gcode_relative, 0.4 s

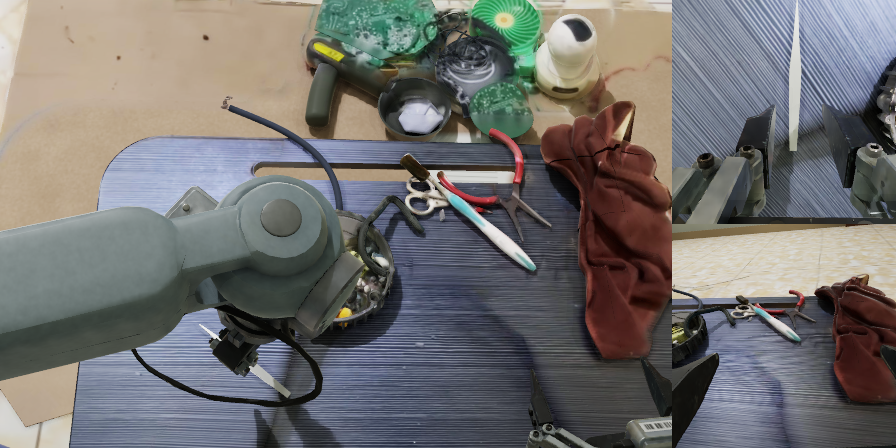R 414 -196 103, 95 18 -27, 17 -98 -3, 101. L 433 111 51, 10 14 -98, 82 -57 1, 31. Camera 112 18 929, 47 2 -88, 4 -100 0

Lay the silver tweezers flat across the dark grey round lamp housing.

T2 G91 G1 X0.6 Y2.3 Z-5.2 A0.1 B-0.1 C-0.2 S29.6
